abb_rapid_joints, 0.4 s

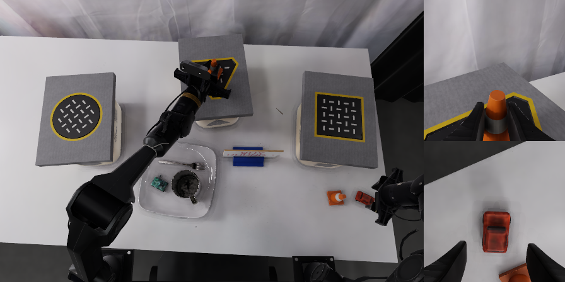R joints -45 98 -55 0 53 76, 225 -473 60, 1 0 -100, -91 42 -1, 57. L joints -31 120 -88 -17 -15 14, 561 21 207, 89 -37 -25, -39 -92 0, 21. Camera 148 3 859, 29 2 -96, 4 -100 -1
T_ROB_R: MoveAbsJ [-44.8,97.6,-54.6,0.5,52.8,76.5], vmax, fine, tool0;
T_ROB_R: g_MoveTo 56.9;
T_ROB_L: MoveAbsJ [-30.9,120.3,-87.8,-17.3,-15.4,14.2], vmax, fine, tool0;
T_ROB_L: g_MoveTo 20.7;

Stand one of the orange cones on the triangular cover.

T_ROB_R: g_MoveTo 56.3;
T_ROB_L: MoveAbsJ [-30.8,120.7,-87.7,-17.1,-15.5,13.9], vmax, fine, tool0;
T_ROB_L: g_MoveTo 0.0;
